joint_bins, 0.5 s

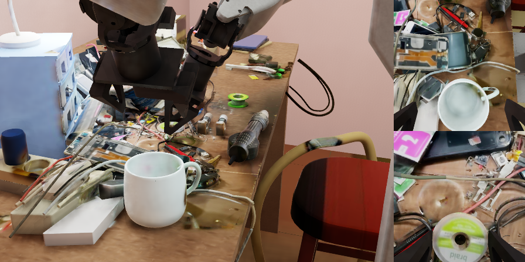R joints -52 -47 92 109 -106 -22 -56, 489 -88 39, 41 11 -90, 25 -97 -1, 55. L joints 81 70 -111 -121 42 28 30, 415 162 171, 5 -53 -85, -100 -8 -1, 89. Camera 124 810 439, 30 -87 -40, -94 -33 0

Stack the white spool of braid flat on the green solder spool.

125 122 125 140 123 126 121 125 128 128 128 128 128 128 128 253
